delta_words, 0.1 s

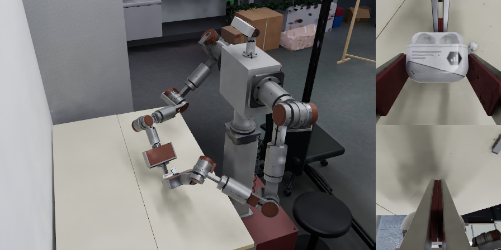R -102 1243 1358, 34 76 -55, 86 -2 51, 0. L -80 1217 1313, -40 63 67, 86 0 51, 53. Camera 1290, 0 56 83, 100 0 0

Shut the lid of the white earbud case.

R left 1 up 10 tipaway 5 tipleft 4 L right 1 down 1 tipaway 0 close 40
